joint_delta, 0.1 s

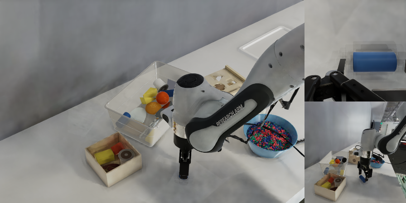R joints 18 -2 4 -148 -1 145 -22, 410 166 29, 0 0 -100, -71 70 0, 80. Camera -175 748 993, 60 -47 -65, -61 -79 0

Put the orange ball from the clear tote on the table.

R500438498518511423498499
